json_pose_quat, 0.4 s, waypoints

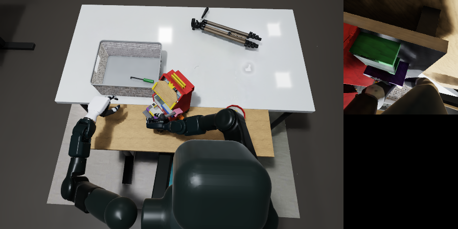R 462 172 69, 70 37 -61, -64 70 -31, 8, tips -32 67 212, -23 95 205, -28 67 143, -46 80 131, -69 90 130. L 501 347 141, 52 -60 -61, 85 27 45, 22, tips 8 72 218, 2 115 214, 16 73 152, 34 84 140, 58 94 142. Camera 22 49 1137, 39 3 -92, 3 -100 -1
{"right": {"position": [0.462, 0.172, 0.069], "rotation": [0.441, -0.385, 0.810, 0.017], "gripper": 0.008, "thumb": [-0.032, 0.067, 0.212], "index": [-0.023, 0.095, 0.205], "middle": [-0.028, 0.067, 0.143], "ring": [-0.046, 0.080, 0.131], "little": [-0.069, 0.090, 0.130]}, "left": {"position": [0.501, 0.347, 0.141], "rotation": [0.437, 0.602, 0.667, -0.054], "gripper": 0.022, "thumb": [0.008, 0.072, 0.218], "index": [0.002, 0.115, 0.214], "middle": [0.016, 0.073, 0.152], "ring": [0.034, 0.084, 0.140], "little": [0.058, 0.094, 0.142]}}

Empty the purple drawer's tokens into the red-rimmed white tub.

{"right": {"position": [0.464, 0.171, 0.068], "rotation": [0.442, -0.383, 0.811, 0.015], "gripper": 0.018, "thumb": [-0.031, 0.066, 0.213]}, "left": {"gripper": 0.019, "thumb": [0.008, 0.071, 0.218]}}
